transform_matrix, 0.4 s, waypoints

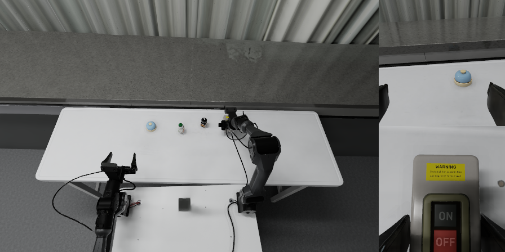R 410 -264 36, 47 0 -88, -1 -100 0, 57. L 184 277 174, 99 -6 -14, -7 -99 -7, 100. Camera -170 -17 1029, 51 -2 -86, -3 -100 0
right matrix: 0.883 -0.009 0.470 0.410 -0.010 -1.000 -0.001 -0.264 0.470 -0.004 -0.883 0.036; gripper: 0.057
left matrix: 0.139 -0.072 0.988 0.184 -0.081 -0.995 -0.061 0.277 0.987 -0.071 -0.144 0.174; gripper: 0.100

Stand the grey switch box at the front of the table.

right matrix: 0.881 -0.004 0.474 0.380 -0.004 -1.000 0.000 -0.263 0.474 -0.002 -0.881 0.056; gripper: 0.042
